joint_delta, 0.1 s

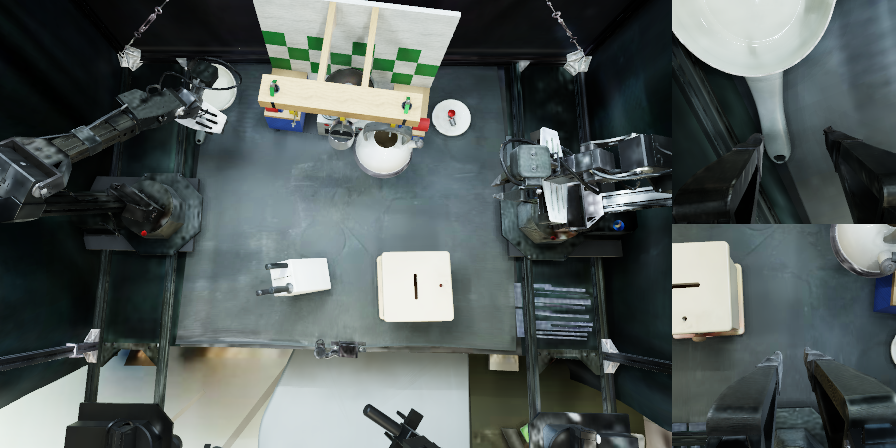R joints 1 -50 30 0 75 0, -5 -257 309, -1 56 -83, 100 2 0, 15. L joints 55 -18 54 16 42 -25, 223 363 62, 27 2 -96, -34 -93 -12, 41. Camera -200 22 1029, 18 1 -98, 2 -100 -1

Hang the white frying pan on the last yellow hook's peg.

R500500500500500500501 L572485515451477552501
